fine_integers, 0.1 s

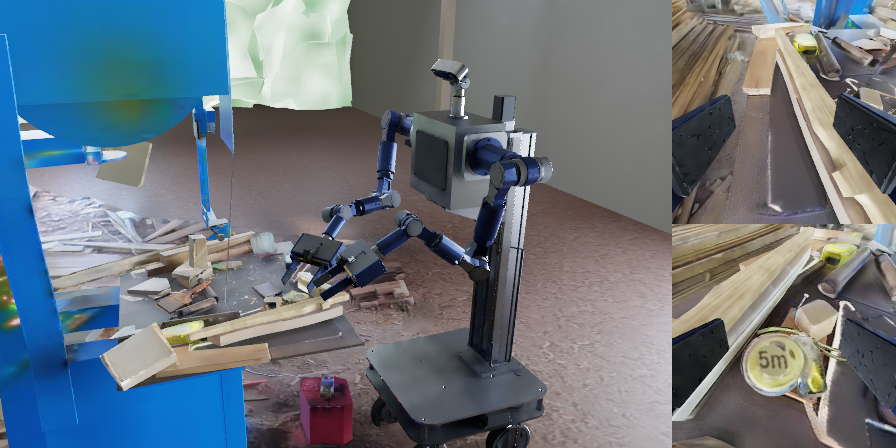R 584 116 80, 70 52 -49, 60 -80 0, 86. L 566 294 141, 86 -6 -50, -7 -100 1, 72. Camera 1030 1677 860, -32 -88 -34, -94 34 0
58438,11613,7993,-23410,-7817,-13652,8600,56645,29444,14116,26870,-841,15525,7159

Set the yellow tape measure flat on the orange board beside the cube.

54967,8298,11635,-23484,-7780,-13509,8600,56709,29154,14214,26861,-847,15439,7190
